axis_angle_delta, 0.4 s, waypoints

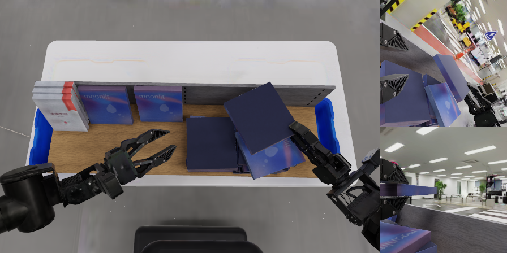R 385 -262 304, 78 62 -1, 0 -2 -100, 19. L 347 66 309, 54 -81 -23, -78 -38 -50, 37. Camera 165 3 1002, 30 1 -95, 2 -100 0

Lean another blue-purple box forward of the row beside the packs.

right position: 2.8 5.1 1.2; rotation: 0.09 -0.04 -1.00 14.0; gripper: 0.0
left position: 1.1 -2.6 0.0; rotation: 0.43 -0.90 -0.02 13.9; gripper: 3.8
